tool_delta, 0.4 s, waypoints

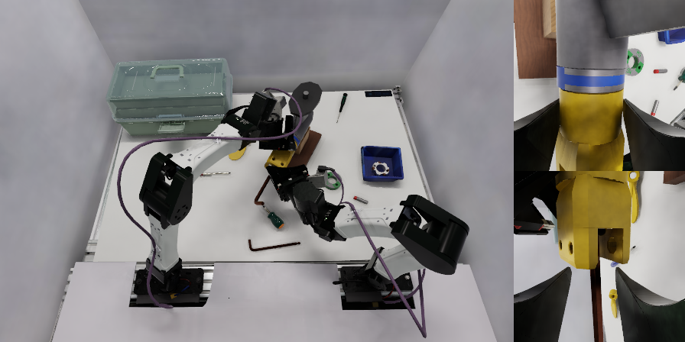R 31 793 452, -34 21 92, 24 96 -13, 46. L 71 791 547, 59 70 40, 80 -47 -37, 63. Camera 946, -2 87 50, 100 2 0

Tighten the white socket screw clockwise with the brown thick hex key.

R499500501501499500499 L511504501498505501494
